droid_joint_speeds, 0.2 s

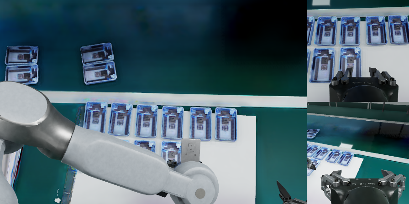R joints -121 72 70 134 19 -32 -38, 295 -339 180, 77 23 -60, 28 -96 -1, 102. L joints -5 -81 83 -104 -142 -18 -75, 342 -81 42, 34 -2 -94, -4 -100 0, 43. Camera 154 -5 1020, 35 1 -94, 3 -100 0

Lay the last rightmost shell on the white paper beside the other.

[0.00, 0.00, 0.00, 0.00, 0.00, 0.00, 0.00, 0.00, -0.29, 0.16, -0.22, -0.46, -0.20, -0.03, -0.30, 0.33]
